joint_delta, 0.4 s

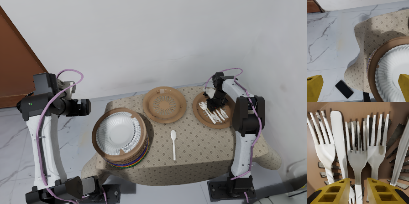R joints 0 129 102 -63 0 -23, 428 -310 26, -2 0 -100, 40 -92 0, 22. L joints 14 77 99 -82 5 11, 278 362 317, 50 2 -87, 2 -100 -1, 94. Camera -118 43 943, 55 0 -83, -3 -100 -1

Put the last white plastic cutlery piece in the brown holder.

R555407443474500599501
